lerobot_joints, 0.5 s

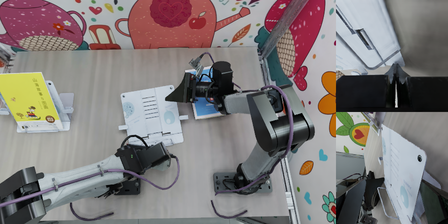R joints 14 106 39 37 -61 39, 301 10 91, 20 95 -24, 37 -30 -88, 87. L joints -65 58 17 -40 -24 35, 129 165 16, 44 4 -90, -89 15 -43, 0. Camera -23 28 810, 35 0 -94, -2 -100 -1
{"right_j1.pos": 14.3, "right_j2.pos": 105.6, "right_j3.pos": 39.1, "right_j4.pos": 37.3, "right_j5.pos": -60.7, "right_j6.pos": 39.0, "right_grip.pos": 100, "left_j1.pos": -64.9, "left_j2.pos": 58.2, "left_j3.pos": 17.5, "left_j4.pos": -40.0, "left_j5.pos": -24.4, "left_j6.pos": 35.2, "left_grip.pos": 0}

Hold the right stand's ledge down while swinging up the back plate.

{"right_j1.pos": 13.6, "right_j2.pos": 99.9, "right_j3.pos": 42.6, "right_j4.pos": 21.4, "right_j5.pos": -74.2, "right_j6.pos": 18.6, "right_grip.pos": 100, "left_j1.pos": -64.2, "left_j2.pos": 58.5, "left_j3.pos": 17.7, "left_j4.pos": -39.8, "left_j5.pos": -22.9, "left_j6.pos": 35.9, "left_grip.pos": 0}
